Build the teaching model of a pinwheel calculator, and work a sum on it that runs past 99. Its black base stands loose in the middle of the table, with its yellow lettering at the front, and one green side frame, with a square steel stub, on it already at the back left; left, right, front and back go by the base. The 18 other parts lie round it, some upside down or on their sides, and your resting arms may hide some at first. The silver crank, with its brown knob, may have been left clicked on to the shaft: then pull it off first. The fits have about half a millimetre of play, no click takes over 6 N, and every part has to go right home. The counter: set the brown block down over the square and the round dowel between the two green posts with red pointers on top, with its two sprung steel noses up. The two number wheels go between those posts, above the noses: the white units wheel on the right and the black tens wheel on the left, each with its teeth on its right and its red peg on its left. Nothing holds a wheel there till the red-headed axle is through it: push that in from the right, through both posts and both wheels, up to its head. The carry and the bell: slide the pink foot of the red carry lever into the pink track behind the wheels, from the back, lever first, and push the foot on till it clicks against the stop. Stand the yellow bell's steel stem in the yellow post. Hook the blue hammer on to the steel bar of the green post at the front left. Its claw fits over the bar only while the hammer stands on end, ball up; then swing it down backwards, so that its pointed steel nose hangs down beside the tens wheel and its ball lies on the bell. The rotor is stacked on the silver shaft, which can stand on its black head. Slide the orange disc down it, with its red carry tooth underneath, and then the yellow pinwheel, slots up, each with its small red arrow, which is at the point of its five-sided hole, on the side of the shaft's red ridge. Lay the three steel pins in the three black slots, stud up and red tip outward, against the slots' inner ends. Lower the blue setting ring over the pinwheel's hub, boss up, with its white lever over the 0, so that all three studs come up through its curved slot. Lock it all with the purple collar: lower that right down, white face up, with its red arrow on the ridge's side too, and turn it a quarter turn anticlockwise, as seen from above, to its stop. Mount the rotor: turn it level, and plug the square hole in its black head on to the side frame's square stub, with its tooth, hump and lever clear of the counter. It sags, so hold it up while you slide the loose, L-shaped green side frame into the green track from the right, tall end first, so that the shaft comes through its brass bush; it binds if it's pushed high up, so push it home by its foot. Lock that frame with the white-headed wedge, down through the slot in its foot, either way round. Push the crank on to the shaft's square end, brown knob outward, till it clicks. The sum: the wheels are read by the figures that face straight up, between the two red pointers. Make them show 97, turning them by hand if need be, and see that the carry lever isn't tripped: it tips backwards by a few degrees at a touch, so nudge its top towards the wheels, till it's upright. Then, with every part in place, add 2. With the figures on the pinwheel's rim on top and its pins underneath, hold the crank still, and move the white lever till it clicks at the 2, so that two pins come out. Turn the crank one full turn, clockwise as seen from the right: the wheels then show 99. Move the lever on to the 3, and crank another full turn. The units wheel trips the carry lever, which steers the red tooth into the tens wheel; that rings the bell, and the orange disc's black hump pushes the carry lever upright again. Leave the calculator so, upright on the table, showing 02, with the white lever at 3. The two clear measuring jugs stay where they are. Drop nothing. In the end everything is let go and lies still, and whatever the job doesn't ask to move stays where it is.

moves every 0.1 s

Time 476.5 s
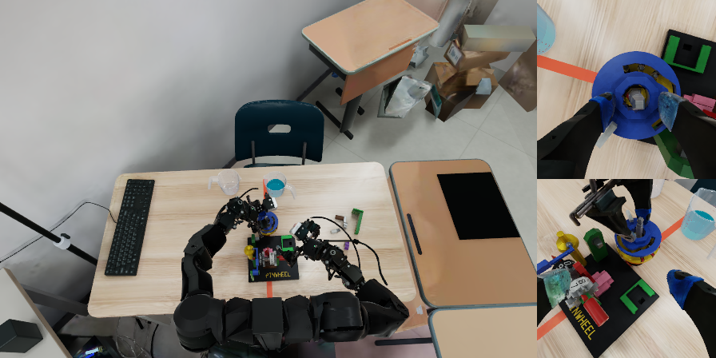C560 R508767346433553553563502578091e576728276 L495787368549586515532498405040e448723314

hold
hold
hold
L500500501
L500500501
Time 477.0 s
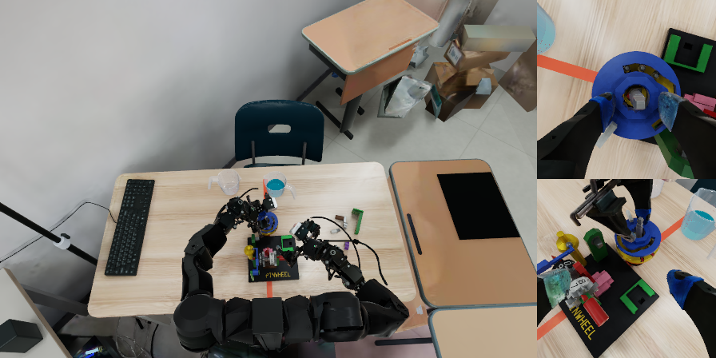C560 R508767346433553553563502578091e576728276 L494787368549586514532498405040e448723314

L500501501
hold
L501502501
hold
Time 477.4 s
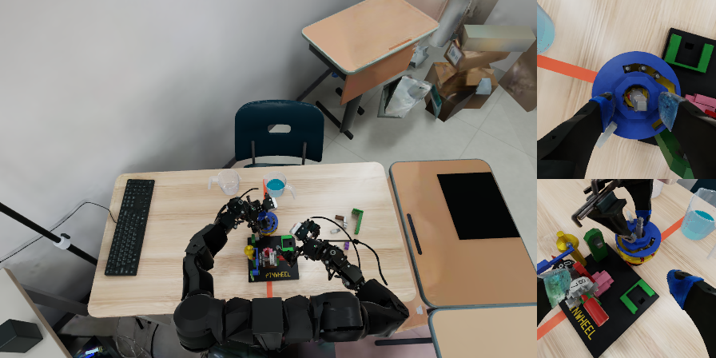C560 R508767346433553553563502578091e576728276 L494788369548586514532498405040e449723314

hold
hold
hold
L500501501
L500502501
